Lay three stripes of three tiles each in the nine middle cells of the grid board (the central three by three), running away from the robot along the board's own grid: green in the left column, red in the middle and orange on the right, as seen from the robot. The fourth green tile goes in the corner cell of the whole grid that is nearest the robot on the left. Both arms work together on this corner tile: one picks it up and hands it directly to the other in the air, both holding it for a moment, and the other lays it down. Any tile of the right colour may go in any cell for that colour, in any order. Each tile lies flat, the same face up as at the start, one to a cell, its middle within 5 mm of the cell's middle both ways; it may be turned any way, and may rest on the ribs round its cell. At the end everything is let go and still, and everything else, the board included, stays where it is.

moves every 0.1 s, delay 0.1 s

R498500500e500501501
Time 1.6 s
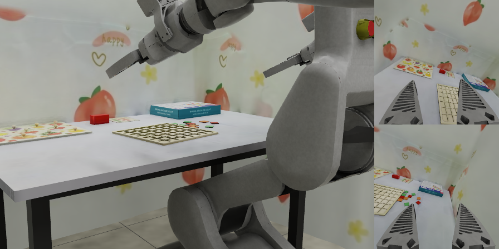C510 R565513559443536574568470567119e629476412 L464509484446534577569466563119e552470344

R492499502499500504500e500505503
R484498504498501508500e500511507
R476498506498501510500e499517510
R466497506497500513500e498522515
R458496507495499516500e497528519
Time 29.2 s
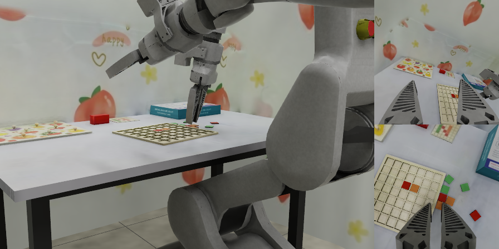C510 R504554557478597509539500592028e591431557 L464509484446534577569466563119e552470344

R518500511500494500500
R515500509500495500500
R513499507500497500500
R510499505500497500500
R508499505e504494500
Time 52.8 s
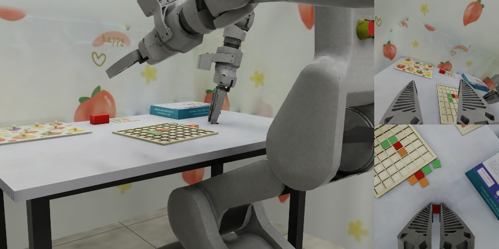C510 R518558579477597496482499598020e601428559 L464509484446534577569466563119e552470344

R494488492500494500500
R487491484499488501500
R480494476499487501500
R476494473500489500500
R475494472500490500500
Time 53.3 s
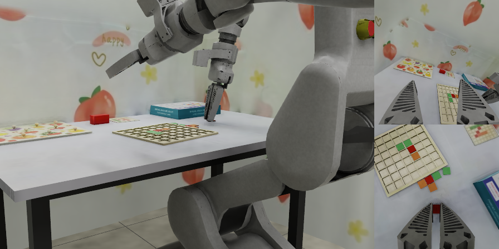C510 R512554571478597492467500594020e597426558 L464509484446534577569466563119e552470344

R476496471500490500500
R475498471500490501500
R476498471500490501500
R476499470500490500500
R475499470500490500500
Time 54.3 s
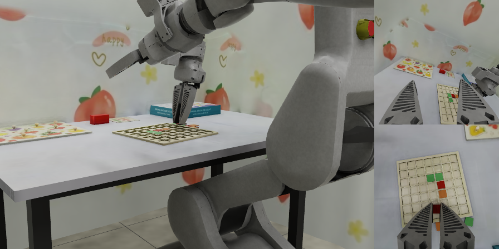C510 R489553544482597486437500578020e576427551 L464509484446534577569466563119e552470344

R489501485500495500500
R487501485500495500500
R487501483499495500500
R490501486499496500500
R491500489500496500500
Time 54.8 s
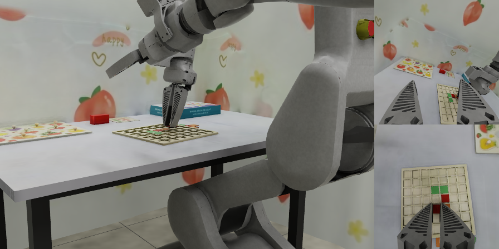C510 R484554537483597484431500573020e570429547 L464509484446534577569466563119e552470344

R493500490500497500500
R494499492499498501500
R495499493499498501500
R495499494
R496500495
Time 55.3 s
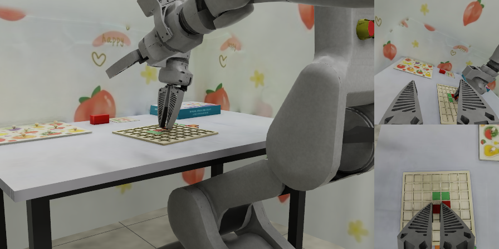C510 R481554534483597484429500570020e568430546 L464509484446534577569466563119e552470344

R498502497
R499503498
R499503498
hold
hold
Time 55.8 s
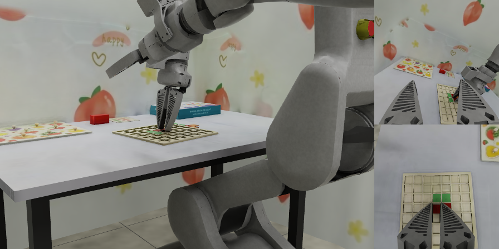C510 R481556533484597483429500570020e567431545 L464509484446534577569466563119e552470344

hold
hold
R499500500500499500500
R498500500
R500501499500499500514
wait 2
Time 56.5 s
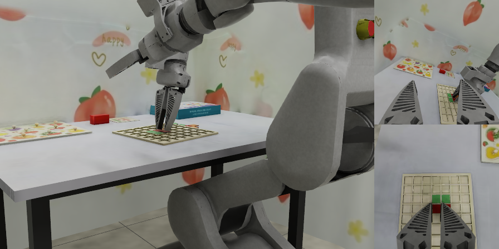C510 R480556533483597483428500569031e567432545 L464509484446534577569466563119e552470344

R500500501500500500492
R499500501500500500491
hold
hold
hold
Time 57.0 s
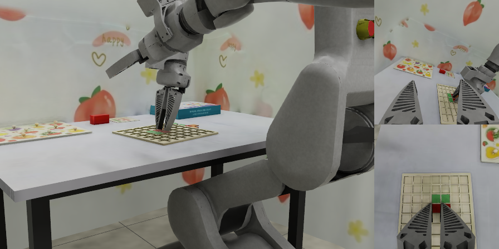C510 R480556533483597483428500569022e567431545 L464509484446534577569466563119e552470344

hold
R500496499500500500507
R500492500500500500507
R505492509500502500500
R510493519500503500500
R516495527500503500500
R518495531500503500500
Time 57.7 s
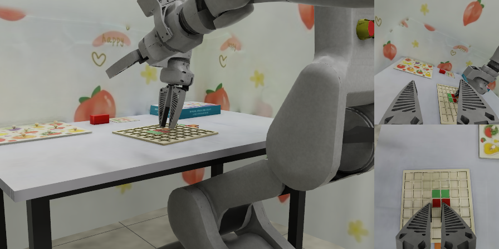C510 R485554539484597483429500571028e570430547 L464509484446534577569466563119e552470344

R518495533500503500500
R510495521
R510496520500502501500
R515498527
R518498532501502501500
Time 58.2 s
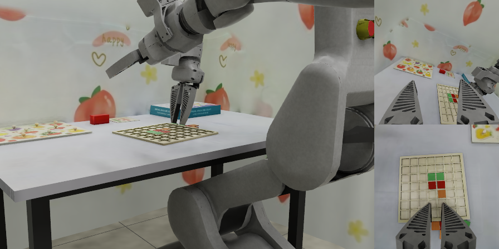C510 R493554551484597483431501573028e577428551 L464509484446534577569466563119e552470344

R510497521
R508498517500502501500
R508499518
R509500519
R507500515500502500500
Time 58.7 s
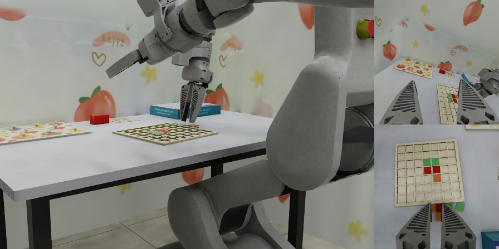C510 R499554561482597484433500574028e583428554 L464509484446534577569466563119e552470344

R506501512
R505501509
R505501507
R504500506
R503500506
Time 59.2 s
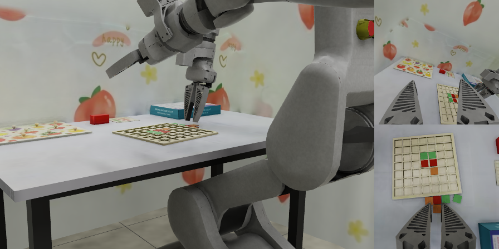C510 R501554565482597485434500575028e585428555 L464509484446534577569466563119e552470344

R502500504
R501502502
R500504501
R500505501
R500503500
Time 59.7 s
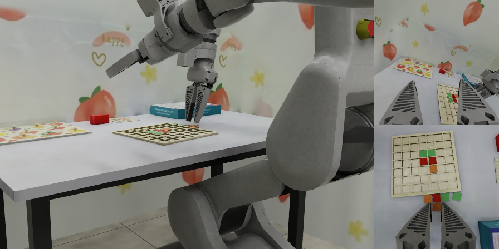C510 R502556566482597484434500575028e585429555 L464509484446534577569466563119e552470344

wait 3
R499502501
R500504500
R500505500
R500505500
R500504501
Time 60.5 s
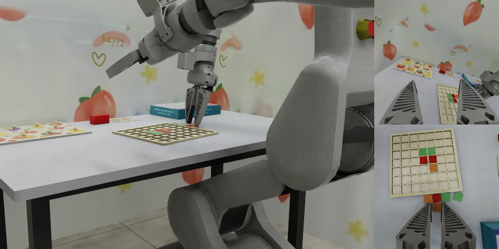C510 R502558566482597484434500575028e585430555 L464509484446534577569466563119e552470344

R500503501
hold
hold
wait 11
R499501501501501500486
R499501501501501500486
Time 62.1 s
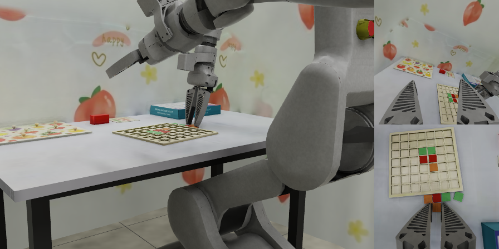C510 R502558566482597485434500575021e585431555 L464509484446534577569466563119e552470344

R501501500500500500493
R501499501500501500494
R501498501500501500494
R501498501500501500494
R501492501500501500505
R501486501
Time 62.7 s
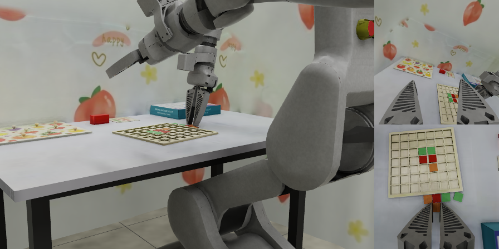C510 R502558566482597485434500575020e585430555 L464509484446534577569466563119e552470344

R495485495500499500500
R491489488500498500500
R485492477500497500500
R482493471
R484494476500498500500
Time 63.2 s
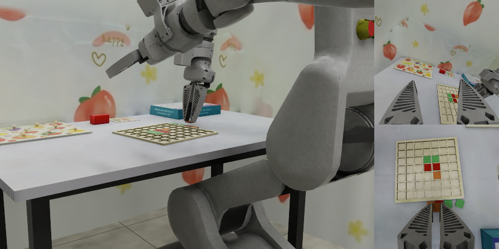C510 R497554558483597484432500573020e582427554 L464509484446534577569466563119e552470344

R485496476
R483496474500498500500
R485497475
R488499480500499500500
R491501483
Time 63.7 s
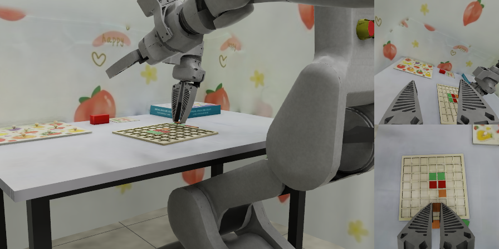C510 R490553547483597484429500571020e576427551 L464509484446534577569466563119e552470344

R493501485500499500500
R494501487
R495501489
R496501491
R496500493500499500500
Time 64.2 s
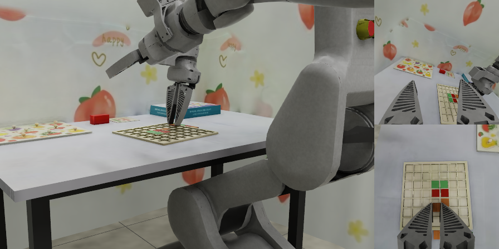C510 R487553542483597484428500570020e573427549 L464509484446534577569466563119e552470344

R497500494
R497499495
R497501497
R498503499
R499503500
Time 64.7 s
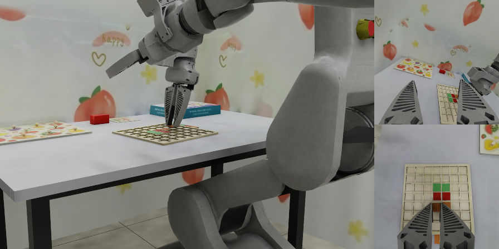C510 R487554540484597483428500569020e572428548 L464509484446534577569466563119e552470344

hold
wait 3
R499501500
R499503500
R500502500500500500514
hold
